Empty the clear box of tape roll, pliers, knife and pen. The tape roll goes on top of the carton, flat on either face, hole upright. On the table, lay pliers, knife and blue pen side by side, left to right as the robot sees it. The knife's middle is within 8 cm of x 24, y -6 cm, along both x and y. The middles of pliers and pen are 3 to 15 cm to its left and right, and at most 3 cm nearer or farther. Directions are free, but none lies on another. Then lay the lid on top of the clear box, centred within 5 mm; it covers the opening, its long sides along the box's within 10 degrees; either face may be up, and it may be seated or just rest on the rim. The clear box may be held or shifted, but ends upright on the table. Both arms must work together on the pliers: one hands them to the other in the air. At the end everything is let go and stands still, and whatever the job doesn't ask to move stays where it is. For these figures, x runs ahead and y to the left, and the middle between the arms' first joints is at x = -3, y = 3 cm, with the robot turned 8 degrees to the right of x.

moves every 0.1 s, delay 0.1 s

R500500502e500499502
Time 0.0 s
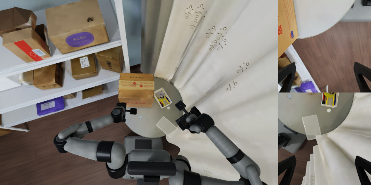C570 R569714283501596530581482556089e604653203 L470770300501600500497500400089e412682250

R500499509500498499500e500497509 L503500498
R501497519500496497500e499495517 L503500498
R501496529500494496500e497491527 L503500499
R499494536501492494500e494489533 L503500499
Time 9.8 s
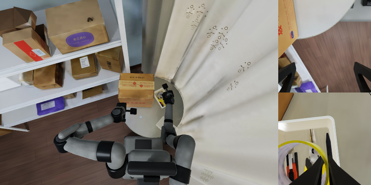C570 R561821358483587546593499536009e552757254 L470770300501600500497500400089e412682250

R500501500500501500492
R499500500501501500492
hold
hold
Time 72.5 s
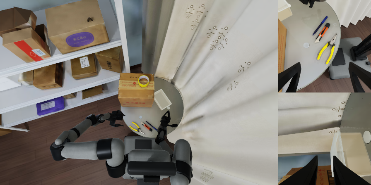C570 R565809314539506592494600496022e572761202 L472780290573567488485499401073e409683241

hold
hold
hold
hold
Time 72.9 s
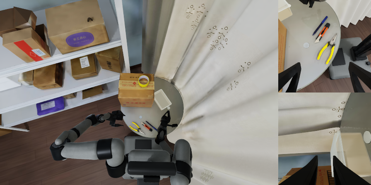C570 R565809314539506592494600496022e572761202 L472780290573567488485499401073e409683241

hold
hold
hold
hold
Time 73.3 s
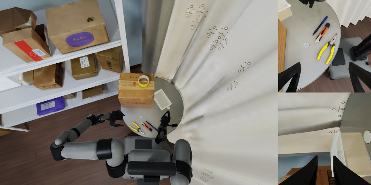C570 R565809314539506592494600496022e571761202 L472780290573567488485499401073e409683241

hold
hold
hold
hold
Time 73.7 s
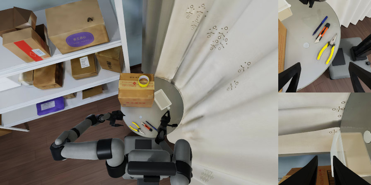C570 R565809314539506592494600496022e571761202 L472780290573567488485499401073e409683241

done
